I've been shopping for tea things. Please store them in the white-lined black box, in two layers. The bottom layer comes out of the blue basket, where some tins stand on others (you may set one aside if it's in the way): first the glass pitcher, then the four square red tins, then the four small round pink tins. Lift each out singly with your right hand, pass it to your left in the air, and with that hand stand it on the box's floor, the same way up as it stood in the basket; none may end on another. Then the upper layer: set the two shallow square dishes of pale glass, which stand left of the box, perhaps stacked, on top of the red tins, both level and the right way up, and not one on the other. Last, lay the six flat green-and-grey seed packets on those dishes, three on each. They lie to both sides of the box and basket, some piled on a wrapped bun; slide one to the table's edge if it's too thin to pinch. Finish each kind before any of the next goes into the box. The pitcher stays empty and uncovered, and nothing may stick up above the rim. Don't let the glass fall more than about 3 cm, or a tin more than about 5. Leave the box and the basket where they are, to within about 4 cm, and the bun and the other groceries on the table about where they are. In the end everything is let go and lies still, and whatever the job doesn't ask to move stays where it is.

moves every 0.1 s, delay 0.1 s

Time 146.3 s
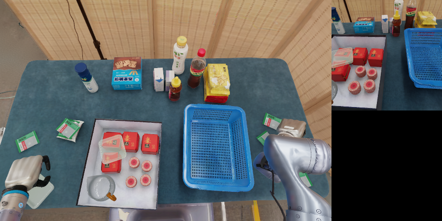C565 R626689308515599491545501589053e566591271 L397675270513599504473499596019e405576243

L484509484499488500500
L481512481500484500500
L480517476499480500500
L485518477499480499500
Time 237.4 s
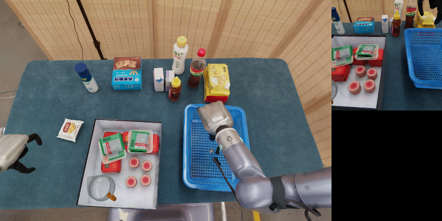C565 R536652307483598494467500594070e574556257 L399652282517598499501500600069e396549209

hold
hold
hold
hold
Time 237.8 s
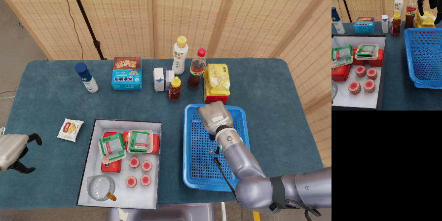C565 R536652307483598494467500594070e574556257 L399652282517598499501500600069e396549209

done
